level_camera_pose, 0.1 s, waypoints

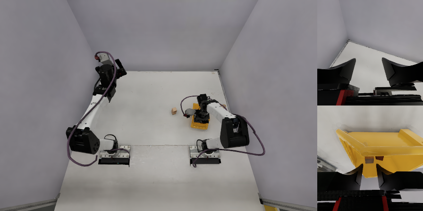R 347 913 392, 7 100 7, 11 -7 99, 46. L -274 626 610, -18 19 96, 94 -24 23, 92. Camera 967, 0 87 49, 100 0 0
R587728348507600507511493599046 L431657402482519596594476523092

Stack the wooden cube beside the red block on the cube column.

R587729349506599508510491599047 L431656402482519596594476523092
